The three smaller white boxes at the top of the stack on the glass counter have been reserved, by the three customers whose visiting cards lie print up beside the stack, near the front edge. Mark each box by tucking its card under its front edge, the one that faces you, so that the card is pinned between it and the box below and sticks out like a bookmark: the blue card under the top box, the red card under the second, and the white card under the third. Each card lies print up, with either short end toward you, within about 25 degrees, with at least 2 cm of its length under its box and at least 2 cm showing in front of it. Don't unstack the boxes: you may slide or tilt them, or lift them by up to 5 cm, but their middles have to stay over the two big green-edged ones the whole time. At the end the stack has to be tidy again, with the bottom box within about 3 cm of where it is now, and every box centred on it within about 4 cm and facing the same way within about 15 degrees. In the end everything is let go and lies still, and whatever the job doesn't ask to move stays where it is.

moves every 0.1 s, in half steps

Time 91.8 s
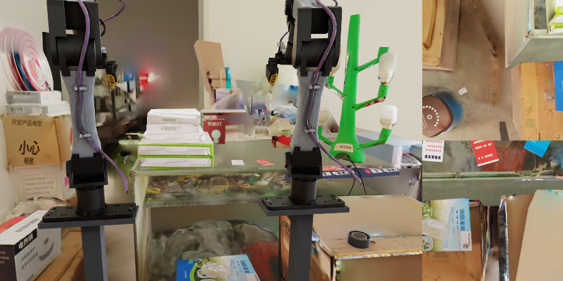C510 R560500506495587548600501509093 L407497485494587548599501511093

R473518509506492503500 L500522518512510495490
R445538516513486505500 L499544534521522492490
R422550522519480508500 L503558550531532487485
R414538529527480509500 L504542562545538487490
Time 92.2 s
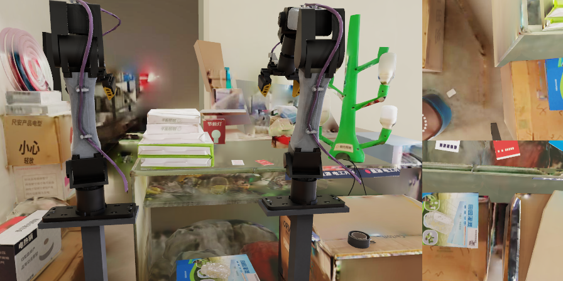C510 R552510506489588546598503518093 L406509488503587550600494505077

R417526538535482513500 L507530574553542489486
R416524545536482515500 L510524577557546490490
R414526545536482515500 L510522577560546492485
R410524547536480517500 L510522577560548492490
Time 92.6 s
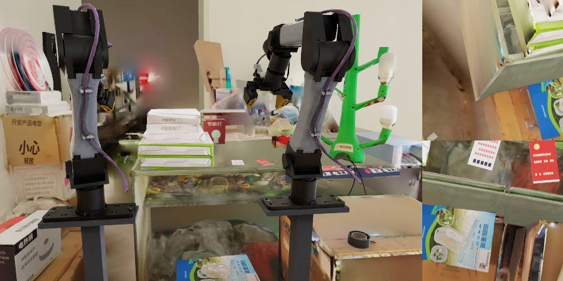C510 R539520509480583553595504530093 L406521496519575563598486488058

R408522545538480516500 L508524578559548490485
R410518545538482518500 L508528578557548488490
R408516545538480518500 L507532574557546488485
R408512547540480520500 L509530569557546490490
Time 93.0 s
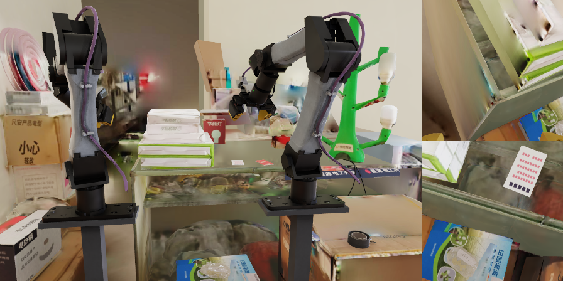C510 R528529513471577557591504541093 L406530504535562571594482470042

R406514548538480520500 L507528568559546490485
R402518548536480520500 L507526566559546490490
R402524548534478519500 L506528562559544488485
R404522546534478519500 L508528556557544488490
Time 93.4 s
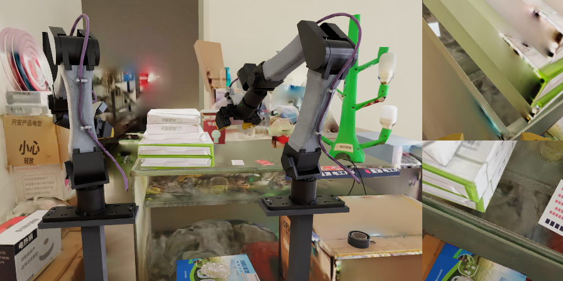C510 R513538518459567562585503552093 L406543516554541573584482448020

R410514543532480519495 L507528552557544488486
R413506539532480519495 L505528550557544488491
R421500534530480519500 L503522550557542490487
R428500527528482517500 L499512552560540492492
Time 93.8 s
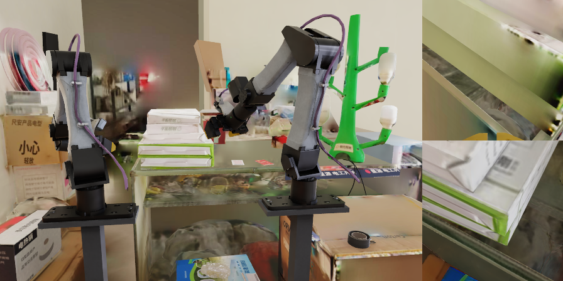C510 R503545522452560564581502559089 L406555523569522569572486432000

R448490519521484514500 L502486536548532497500
R463480512517488512500 L504472518534522499500
R475474507515490511500 L507460505524516502500
R478480502511490509500 L506468503516512500500
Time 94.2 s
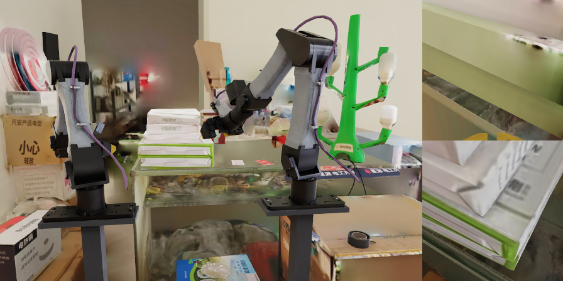C510 R500545525449554566580501561089 L406555527574512567567496426000

R482488498507490505500 L506476501510510499500
R483490496505492506500 L504480502508510497500
R485494495504492504500 L504486504506508497500
R490496497502494502500 L504492502
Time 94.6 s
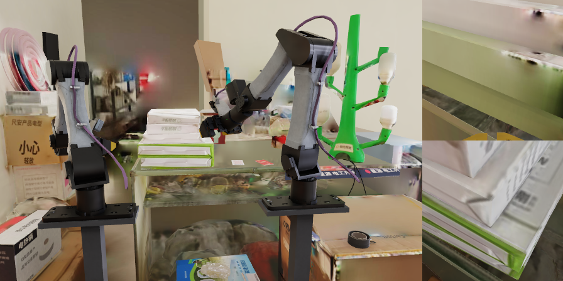C510 R498543525446552566578502563089 L406552527576509565565499424000

R494500497
L504506500
L502508500
L502508502
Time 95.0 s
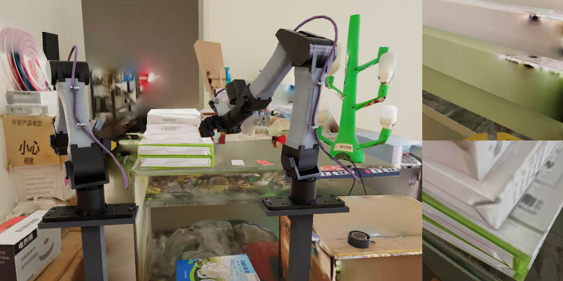C510 R497543524444551565577501564089 L406552527577508564564499423000

L500508502
L500504502
hold
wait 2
R487508513
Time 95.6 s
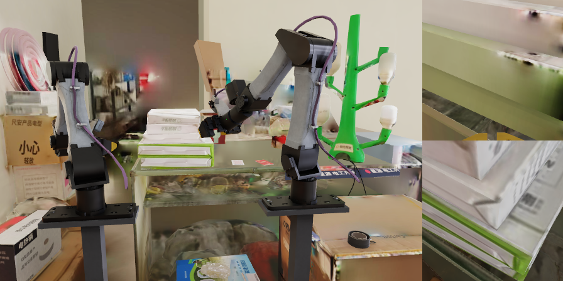C510 R497544524444551565577502564089 L407552527577508563564498423000

R475514527
R464516540
R457496555506502503500
R454478563513504507500
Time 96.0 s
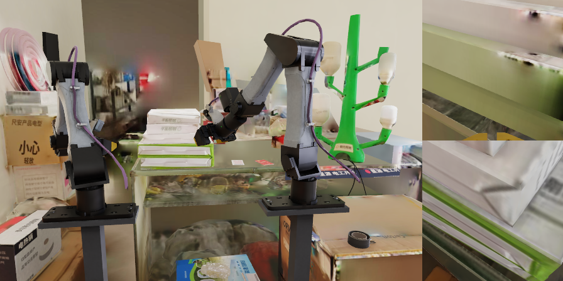C510 R493552526445557561575503566089 L407552527577508563564498423000

R456476563513504509500
R463476550511506507500
R470476537509506507500
R470478525507506505500
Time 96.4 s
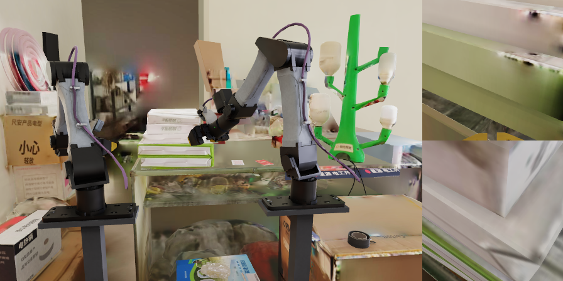C510 R486552532443554562574501567089 L407552527577508563564498423000

R474480521505508506500
R472480521504508504500
R472480519504510504500
R460480506504510504500
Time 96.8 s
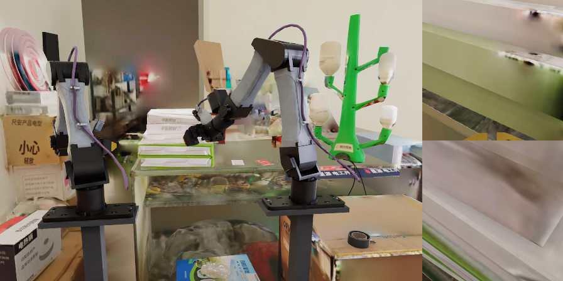C510 R483552532444553563575500567089 L406552527577508563564498423000

R451480493503508506500
R436480478503504506500
R418478464501498508500
R411478459499492510500
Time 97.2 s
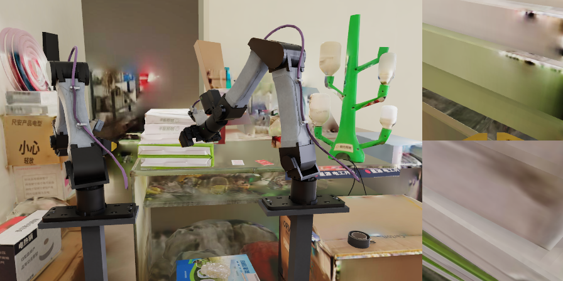C510 R479552530450554568579496561089 L406553527577509564564498423000

R411476459499490512500
R431476471499490512500
R448476483499492512500
R459476490497492512500
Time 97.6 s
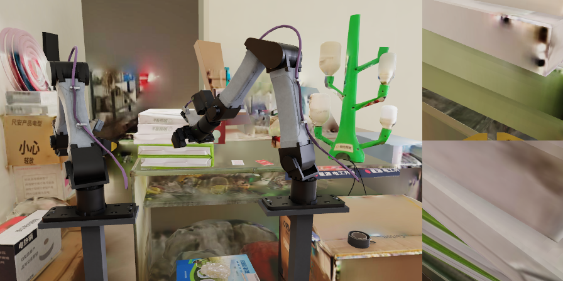C510 R474552527450553568579497561089 L406553527577509564564498423000

R461476490497492512500
R461476490499490510500
R461476492499490510500
R463478492499490510500
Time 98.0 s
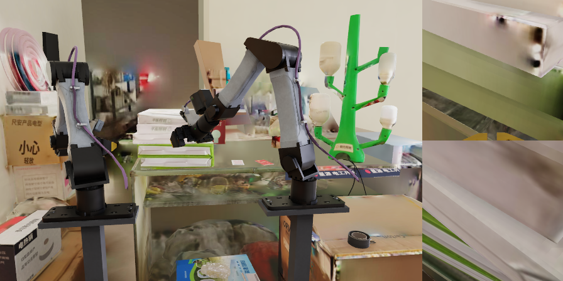C510 R473552527449554568579498561089 L406553527577509564564498423000

R469480493501490510500
R480482496501492508500
R488484499503496506500
R492486503503498506500
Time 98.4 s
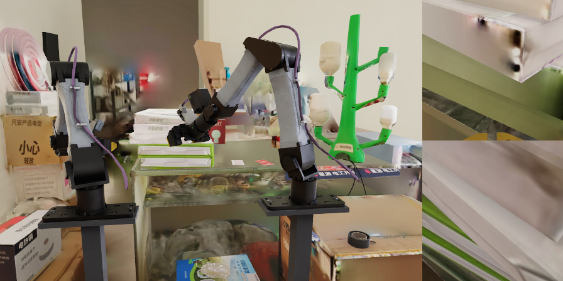C510 R470551525446553565577501564089 L406553527577509564564498423000

R494486503
R496488504
R496488504
R499488506
R499488506
R498490504
R499490506
R499490506
R498490504
R499490506
R499490506
R499490506
R501490506
R500492504
R500492504
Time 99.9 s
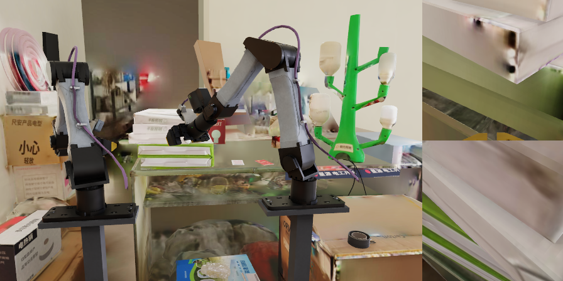C510 R469551525445553564576502564089 L406553527577509564564498423000

R500492504
R502494504
R502496504
R504498504
R504498504
R504498504
R504498504
R504498502
R504498502
R504500502
R502500502
hold
R543490486502506498500 L513510505
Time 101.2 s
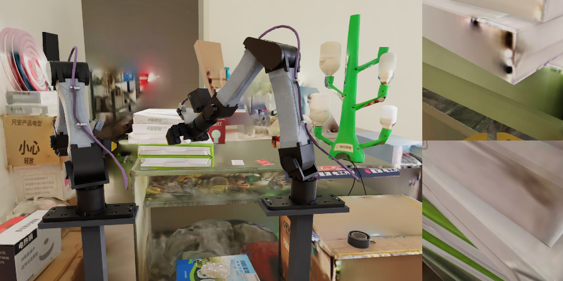C510 R469550525444551565576502564089 L406552527577508564564498423000

R581482470502510498500 L523522510
R621484486500526498492 L534532515
R654520509491542491492 L538546514
R672572535478554484490 L533542513
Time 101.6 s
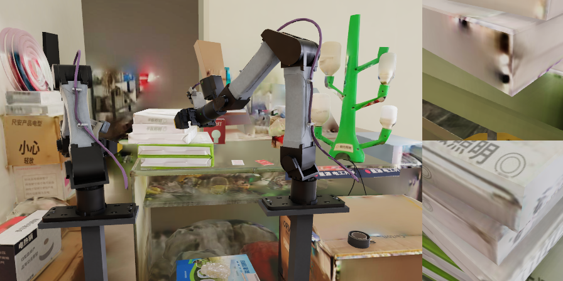C510 R478534526443536574580503560080 L412555530578508562562499422000

R685608538470562479494 L529532513496494500500
R686622532468566479491 L525522514498494500500
R682618528470566483494 L523518514
R677630524471564487491 L521520514496494498500
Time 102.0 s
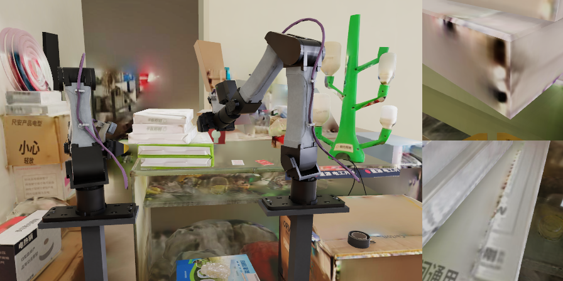C510 R499539536464539585593503537069 L416556533578508562562500422000

R675644523471564487494 L520520514496494498500
R660664516469560487493 L518518514496494498500
R646682509467556487495 L516516515
R606674497469542489500 L514514515
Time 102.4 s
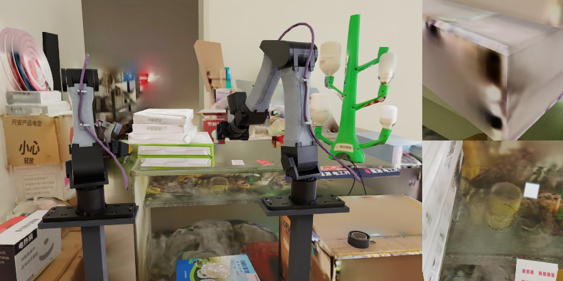C510 R514548544482539590598504517061 L420556535578509562562498422000

R575656486471532489500 L512512517
R550636479473524491500 L512510519
R542628476473520491500 L514508521
R543612472473518491500 L508504517
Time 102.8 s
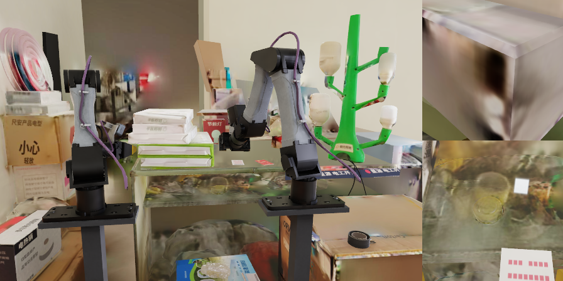C510 R518560547489540591599505510061 L422558537577510562563495423000

R545596469473518489500 L503502514504498504500
R545582467473518489500 L499498510506498503500
R547582465471516489500 L499498508506498503500
R545586463469516489500 L499498508506498503500
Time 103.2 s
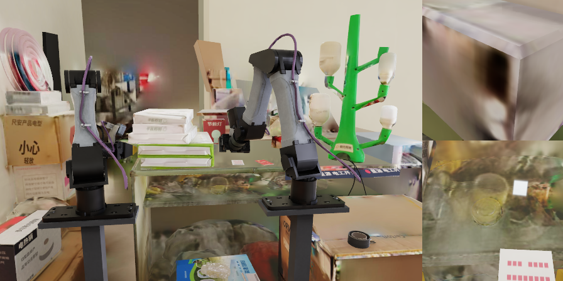C510 R518561548490539592599506509061 L423558537577510563563495423000

R545586463469514487500 L499498508506498503500
R543584464471514487500 L499498508506498503500
R536578462471510487500 L499498506506498503500
R529564465475506488500 L500496504
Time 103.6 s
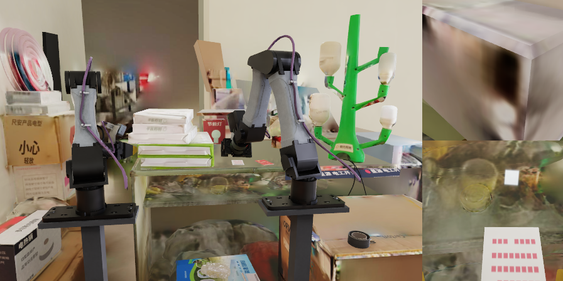C510 R521566546495544589600504504061 L423558538577510563564497423000

R519546474481502490500
R510530483485500493500
R505520489491500495500
R503512494494500497500
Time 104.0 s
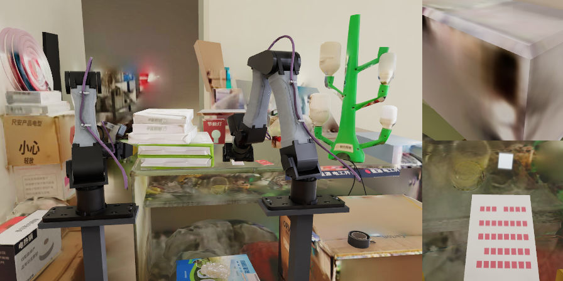C510 R522571543497550586600501503061 L423558538577509563564497423000

R502504498
hold
hold
R498494504
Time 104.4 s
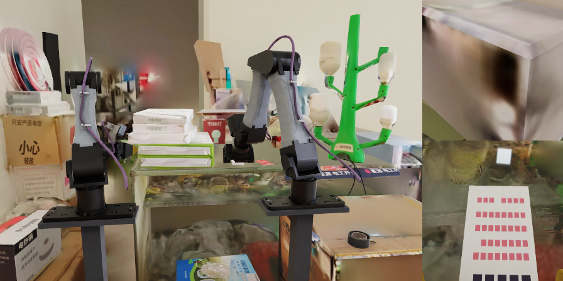C510 R523572542498552585600500502061 L423558538577509563564497423000

R498494504
R498494504
R498494504
R498494504
R498494504
R498494504
R503500512502502502500 L500498500500500500507
R508506521502504502500
R508516521
R502520522
R494518519506502503500
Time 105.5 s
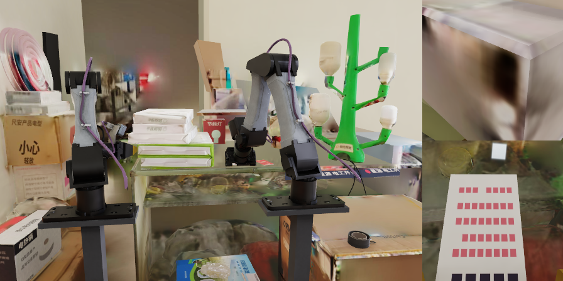C510 R525576544500553585600500500061 L423558538577509563564498423000

R492518517506500503500
R493518511
R496518504
R498518498
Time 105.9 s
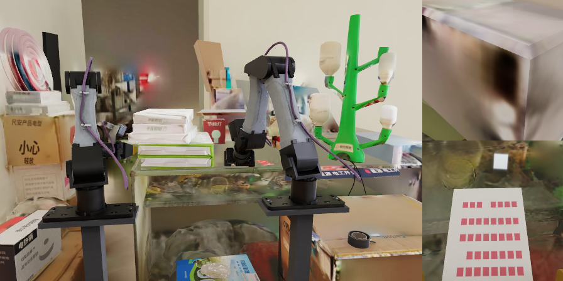C510 R524576546500549587600502500061 L423558538577509563564498423000

R498518498
R498518498496498498495
R498518498496498498495
R498518496496498498494
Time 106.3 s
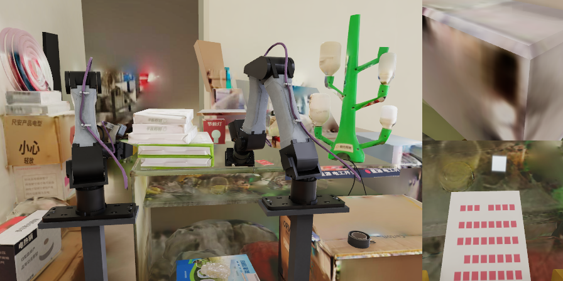C510 R525576546501548588600501499056 L423558538577509563564498423000

R497518494494498499494
R497518492494498499494
R497518490492496499494
R497516490492496499494
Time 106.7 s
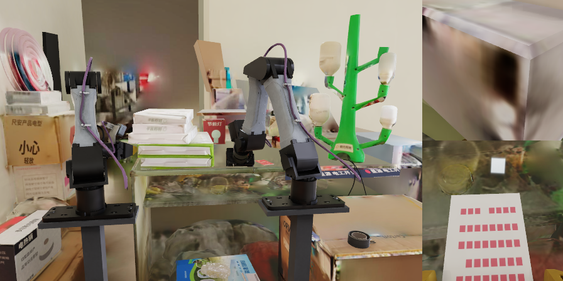C510 R525576547501548588600501498048 L423558538577509563564498423000

R497518490492496499494
R495518490492496499494
R495516488492496499494
R495516490492496499495
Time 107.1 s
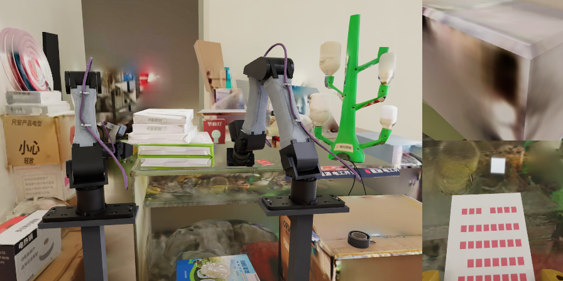C510 R525576547501548588600501498045 L423558538577509563564498423000

R497514492494496499495
R497502492494498499507
R497490492494498499500
R500464484494498499500
R506440475
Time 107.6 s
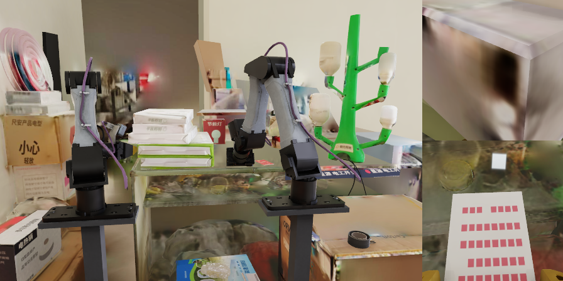C510 R525576546500551586600501499045 L423558538577509563564498423000

R524418441
R540398416506502501500
R547378405515504505500
R544364413523506506500
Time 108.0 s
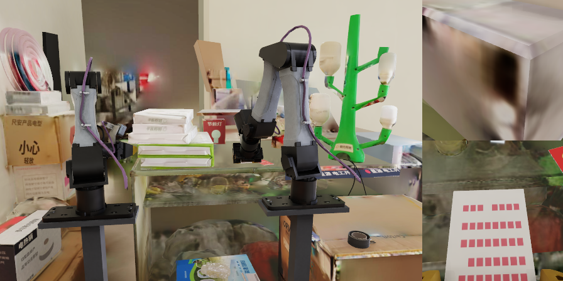C510 R531568529500559581600498502045 L423558538577509563564498423000

R524366415525506506500
R505378411523506506500
R464402425519508504500
R444422441516514502500
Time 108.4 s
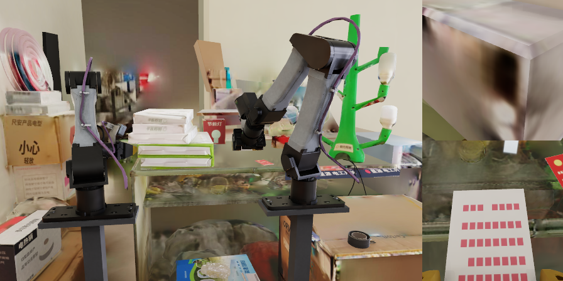C510 R526555514493557582600500509045 L423558538577509563564498423000

R426444465514518501500
R419434492520522504500
R413428511527526509500
R407426513527526511500
